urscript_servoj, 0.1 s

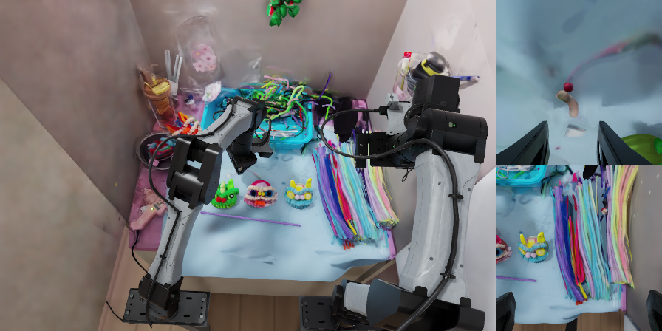R joints -12 77 98 -84 -6 -11, 276 -262 314, 46 2 -89, 1 -100 -1, 97. L joints -23 139 119 -77 -5 42, 413 63 35, -7 13 -99, -91 -42 1, 37. Camera -106 1 860, 54 3 -84, 4 -100 -1
servoj([-0.2107, 1.3437, 1.7037, -1.4588, -0.1119, -0.1924]) # right
rq_move(3) # right
servoj([-0.3945, 2.4292, 2.0842, -1.3470, -0.0927, 0.7329]) # left
rq_move(159) # left

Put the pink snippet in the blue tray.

rq_move(0) # right
servoj([-0.3946, 2.4480, 2.0928, -1.3290, -0.0925, 0.7277]) # left
rq_move(162) # left
